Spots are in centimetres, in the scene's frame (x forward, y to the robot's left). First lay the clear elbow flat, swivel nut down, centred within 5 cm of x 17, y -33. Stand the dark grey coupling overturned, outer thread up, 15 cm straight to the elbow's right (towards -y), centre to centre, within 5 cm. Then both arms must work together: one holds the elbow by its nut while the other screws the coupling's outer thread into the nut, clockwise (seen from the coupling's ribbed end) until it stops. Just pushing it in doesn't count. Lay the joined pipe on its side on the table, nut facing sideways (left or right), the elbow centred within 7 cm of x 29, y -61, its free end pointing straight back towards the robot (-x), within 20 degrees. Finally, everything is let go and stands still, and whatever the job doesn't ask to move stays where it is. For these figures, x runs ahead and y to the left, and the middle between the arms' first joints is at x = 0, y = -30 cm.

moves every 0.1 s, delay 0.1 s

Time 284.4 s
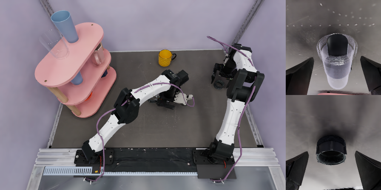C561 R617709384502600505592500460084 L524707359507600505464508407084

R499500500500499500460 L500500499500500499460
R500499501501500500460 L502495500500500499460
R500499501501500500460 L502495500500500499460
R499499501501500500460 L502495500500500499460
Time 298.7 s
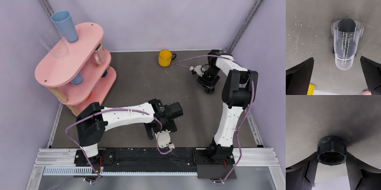C561 R602709374496600501564502577051 L515695317512599497405510472088

L492493502481479501500
L492499501479477501500
L493503498477476502500
L495503498476476501500
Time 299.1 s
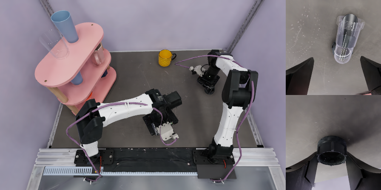C561 R602709374496600501564502577051 L514690320517597486411509455088

L498501498476476500500
L499500498476476499500
L499500497475476499500
L500499497475477499500
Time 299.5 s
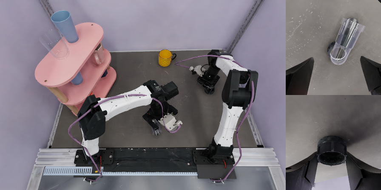C561 R602709374496600501564502577051 L514688321525593473423503436088

L501499497474477499500
L502498498473477499500
L502497498473478499500
R499485499 L502497497474480499500
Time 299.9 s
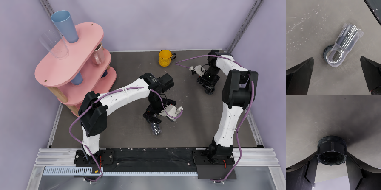C561 R602709374496600501564502577051 L515686323535586462437492422088

R497470497 L503498496475482499500
R495457497 L503498496477484499500
R487454493505500507490 L504497497476483498500
R479455488510499514490 L504496499475481497500
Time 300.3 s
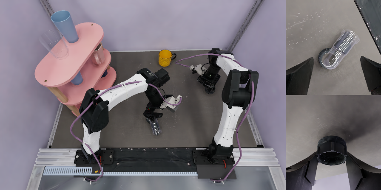C561 R601706374496600500564503577051 L515684323544577454450479416088

R470458480514498520490 L504495501473479497500
R465461478516497523490 L506495502473479496500
R463466482518497525490 L506496502472479496500
R464470488519497526490 L507498501471479496500
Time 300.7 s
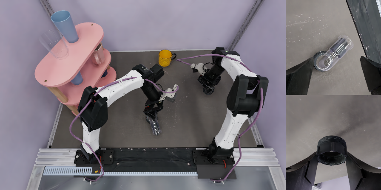C561 R593697366479598506561508579051 L516681325556566450465465413088

R465473489519497526490 L506498501470480496500
R465473490519496527490 L507496502470480496500
R464471490519495527490 L508494504470481495500
R463470490519495528490 L508492505470481495500
